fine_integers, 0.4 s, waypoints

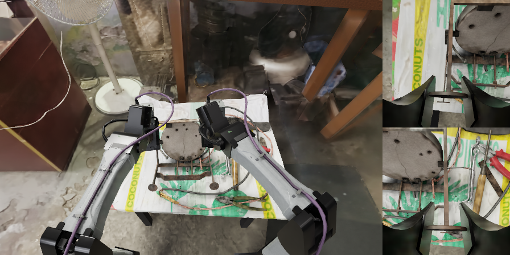R 380 -67 236, 70 0 -71, 2 -100 2, 36. L 378 165 233, 69 1 -72, 2 -100 0, 37. Camera -50 15 854, 62 -1 -78, -3 -100 -2
37981,-6666,23623,28935,482,11863,3608,37753,16473,23334,-29117,-277,-11682,3673

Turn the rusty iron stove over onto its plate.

41940,-6055,24899,28505,568,13263,0,41633,16662,25429,-28276,-344,-13353,0
